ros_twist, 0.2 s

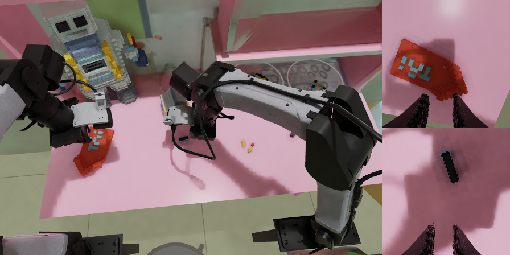R 282 -26 62, -3 9 -100, 99 -16 -4, 18. L 261 261 159, 2 -13 -99, -98 -19 1, 24. Camera 2 24 704, 43 -4 -90, -9 -100 0

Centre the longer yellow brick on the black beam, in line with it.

right_twist: {linear: {x: -0.016, y: -0.081, z: 0.003}, angular: {x: -0.01, y: 0.01, z: -0.70}}
right_gripper: {position: 0.018}
left_twist: {linear: {x: 0.000, y: 0.000, z: 0.000}, angular: {x: 0.00, y: 0.00, z: 0.00}}
left_gripper: {position: 0.024}
